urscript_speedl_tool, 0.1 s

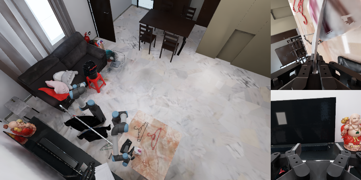R -1186 2132 1088, -48 6 -88, -88 5 48, 72. L -31 2266 337, 40 42 81, -46 86 -22, 5. Camera 3115, 0 85 52, 100 0 0

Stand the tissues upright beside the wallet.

speedl(in_tool([0.000, 0.000, 0.000, 0.00, 0.00, 0.00]), a=5) # right
rq_move(38) # right
speedl(in_tool([0.001, 0.009, 0.005, 0.00, 0.00, 0.00]), a=5) # left
rq_move(254) # left
